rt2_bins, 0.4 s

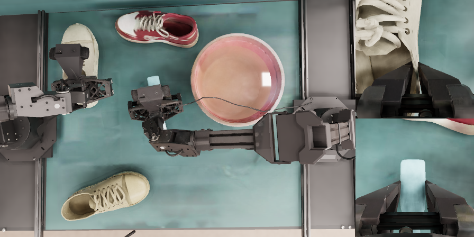R 120 58 51, 74 12 -66, 16 -99 1, 31. L 132 242 83, 36 2 -93, 4 -100 0, 3. Camera 4 -9 854, 3 0 -100, 0 -100 0

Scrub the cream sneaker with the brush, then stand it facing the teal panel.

0 128 128 128 128 128 128 255 129 128 128 128 128 128 255
